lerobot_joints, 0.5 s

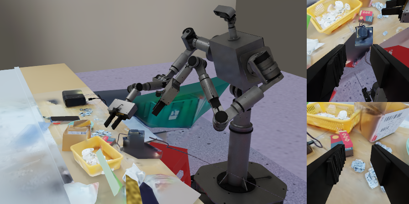R joints 162 -91 -82 -45 25 38 -26, 670 -24 68, 71 51 -50, 58 -81 0, 41. L joints 14 74 -64 -108 -32 111 -41, 497 213 218, 51 -24 -82, -42 -91 0, 38. Camera 1035 1682 831, -32 -88 -34, -94 34 0
{"right_j1.pos": 161.7, "right_j2.pos": -90.8, "right_j3.pos": -81.6, "right_j4.pos": -45.2, "right_j5.pos": 25.3, "right_j6.pos": 38.3, "right_j7.pos": -26.3, "right_grip.pos": 57, "left_j1.pos": 14.0, "left_j2.pos": 73.5, "left_j3.pos": -63.5, "left_j4.pos": -107.8, "left_j5.pos": -32.5, "left_j6.pos": 111.4, "left_j7.pos": -40.8, "left_grip.pos": 52}

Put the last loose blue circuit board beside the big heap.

{"right_j1.pos": 145.4, "right_j2.pos": -90.4, "right_j3.pos": -76.8, "right_j4.pos": -82.8, "right_j5.pos": 22.9, "right_j6.pos": 60.8, "right_j7.pos": -21.6, "right_grip.pos": 55, "left_j1.pos": 13.8, "left_j2.pos": 73.7, "left_j3.pos": -63.4, "left_j4.pos": -107.6, "left_j5.pos": -32.5, "left_j6.pos": 111.3, "left_j7.pos": -40.8, "left_grip.pos": 52}
